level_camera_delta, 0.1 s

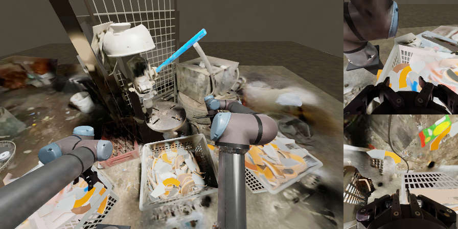R 376 770 568, 30 77 -56, 93 -10 37, 25. L -476 654 159, -19 83 -52, -95 -3 30, 88. Camera 1016, -2 69 72, 100 3 0

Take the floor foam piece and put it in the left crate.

R497523502499497502542 L500500500500500500500
